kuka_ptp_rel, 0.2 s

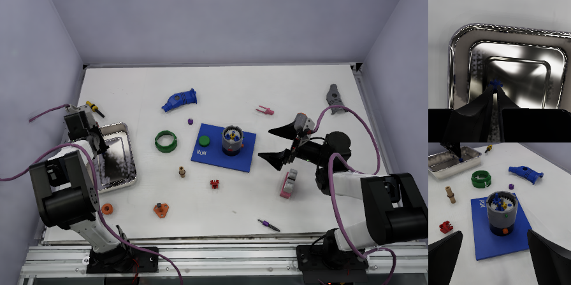R joints 6 83 22 62 -58 -1, 307 -127 158, 43 90 -1, 90 -43 0, 85. L joints 19 94 48 -1 0 -3, 367 433 35, 62 21 -76, 37 -93 4, 6. Camera -155 47 969, 50 -1 -87, -1 -100 1

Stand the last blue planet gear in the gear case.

R: GRIP(86.1)
L: PTP_REL {A1 -0.20, A2 -2.45, A3 2.12, A4 -4.41, A5 -0.16, A6 -0.13}
L: GRIP(0.0)
